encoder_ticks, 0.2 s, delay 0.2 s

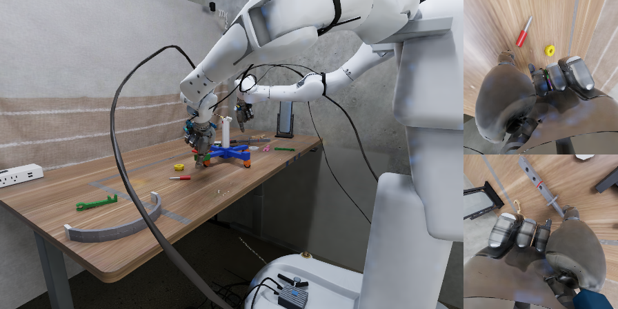R joints -8 -4 -30 -49 -101 -57 75, 652 -303 85, -28 -13 -95, -45 89 1, 37, tips -52 -139 234, -48 -185 235, -20 -142 134, 1 -143 131, 21 -149 123. L joints -5 75 82 -101 64 -29 4, 535 253 59, 41 28 -86, 57 -82 0, 39, tips -68 141 220, -68 192 221, -32 149 122, -11 151 120, 9 157 112. Camera -16 916 329, 50 -82 -27, -85 -52 0
1962,2001,1702,1492,893,1397,2903,37,-52,-139,234,-48,-185,235,-20,-142,134,1,-143,131,21,-149,123,1991,2905,2983,894,2773,1714,2090,39,-68,141,220,-68,192,221,-32,149,122,-11,151,120,9,157,112

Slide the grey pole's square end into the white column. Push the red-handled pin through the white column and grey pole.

1883,2050,1890,1433,679,1449,2938,36,-52,-138,234,-48,-185,235,-20,-142,134,1,-143,131,21,-149,123,1995,2894,2980,919,2777,1714,2098,38,-68,141,220,-68,193,221,-32,149,122,-11,151,120,9,157,112
